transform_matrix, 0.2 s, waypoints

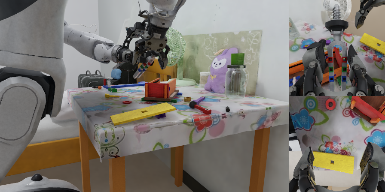R 312 -111 152, -5 46 -89, 98 -14 -13, 93. L 372 10 168, 42 -90 -10, -91 -42 -1, 39. Camera -22 -813 207, 41 89 -20, 91 -42 0
right matrix: 0.182 0.982 -0.055 0.312 0.878 -0.137 0.459 -0.111 0.443 -0.132 -0.887 0.152; gripper: 0.093
left matrix: 0.033 -0.905 0.424 0.372 -0.097 -0.425 -0.900 0.010 0.995 -0.011 -0.101 0.168; gripper: 0.039

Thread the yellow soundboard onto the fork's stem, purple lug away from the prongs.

right matrix: -0.167 0.986 -0.028 0.286 0.944 0.168 0.285 -0.131 0.286 0.021 -0.958 0.131; gripper: 0.094
left matrix: 0.032 -0.906 0.423 0.372 -0.095 -0.424 -0.901 0.010 0.995 -0.011 -0.100 0.168; gripper: 0.028
